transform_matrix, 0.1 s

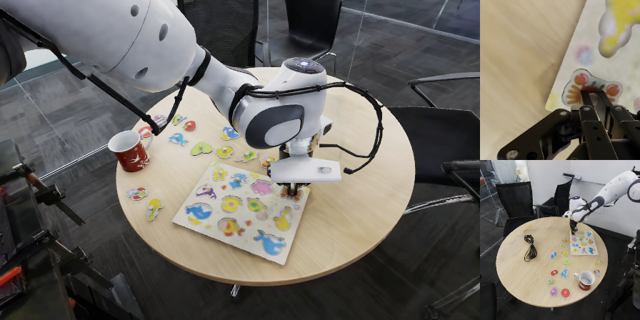R 676 -233 20, -2 -1 -100, -71 70 1, 12. Camera 341 -493 589, 39 56 -73, 75 -65 -9
matrix: -0.701 -0.713 -0.023 0.676 -0.713 0.701 -0.011 -0.233 0.024 0.009 -1.000 0.020; gripper: 0.012

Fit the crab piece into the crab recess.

matrix: -0.699 -0.715 -0.022 0.676 -0.714 0.700 -0.011 -0.233 0.024 0.008 -1.000 0.021; gripper: 0.031
